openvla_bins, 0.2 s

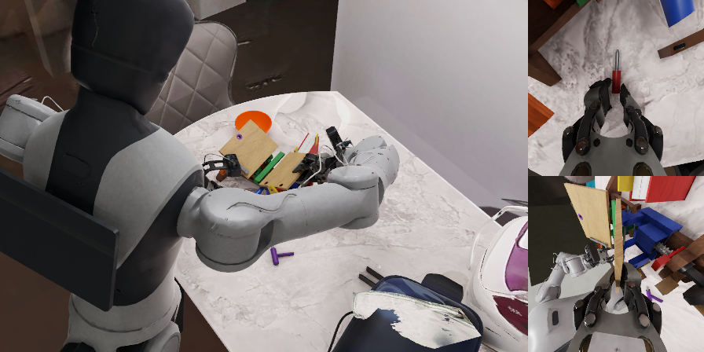R 86 -11 1759, -77 11 62, 47 75 46, 7. L -118 80 1842, 48 48 73, 31 69 -66, 13. Camera 1398, 0 -69 -72

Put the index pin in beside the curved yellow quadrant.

128 128 128 128 128 128 0 128 128 128 127 128 127 0
